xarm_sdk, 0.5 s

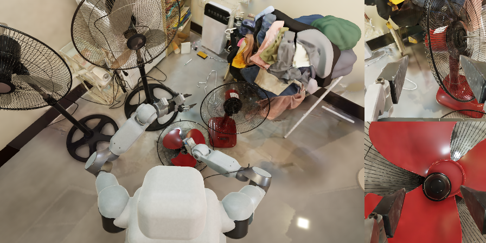R 453 -34 129, 37 32 -87, 64 -77 -1, 64. L 588 -66 581, 53 -78 -33, -85 -50 -17, 58. Camera -2 -15 1505, 44 0 -90, 4 -100 1
right.set_servo_cartesian([453.1, -34.1, 129.5, -179.6, -29.2, 39.7])
right.set_gripper_position(539)
left.set_servo_cartesian([587.8, -65.5, 580.8, -152.7, -67.9, -84.9])
left.set_gripper_position(488)

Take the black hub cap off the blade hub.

right.set_servo_cartesian([458.5, -34.6, 120.8, -180.2, -28.7, 40.1])
left.set_servo_cartesian([619.3, -106.7, 611.2, -151.6, -66.0, -93.3])
left.set_gripper_position(431)
